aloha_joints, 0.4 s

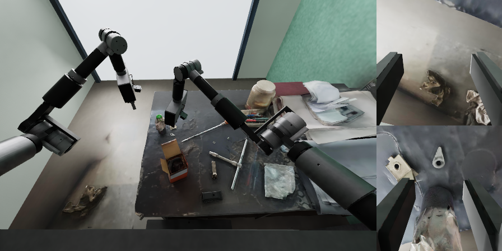R joints 165 -110 -131 -37 40 98 151, 624 73 117, 6 14 -99, -95 32 -1, 27. L joints -145 -83 136 -81 -45 116 20, 667 262 207, 0 1 -100, -93 -36 0, 39. Torso joints 505. Base. Head 0 52. Camera 146 1 704, 62 0 -79, 0 -100 0
[-2.537, -1.444, 2.371, -1.414, -0.781, 2.023, 0.345, 0.48, 2.880, -1.919, -2.278, -0.638, 0.690, 1.713, 2.631, 0.33, 0.505, 0.000, 0.000, 0.000, 0.000, 0.899]

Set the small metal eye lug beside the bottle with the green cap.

done
